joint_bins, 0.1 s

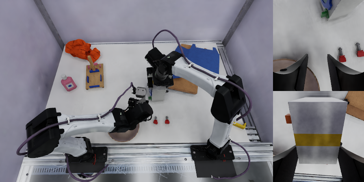R joints 40 108 94 -60 12 33, 314 -61 124, 34 3 -94, 9 -100 0, 70. L joints -68 78 42 -14 -36 -43, 193 35 96, 74 -27 -62, -25 -96 12, 39. Camera -137 47 855, 50 1 -86, -1 -100 -2

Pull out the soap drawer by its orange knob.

128 128 128 128 128 128 85 141 122 120 143 148 146 95
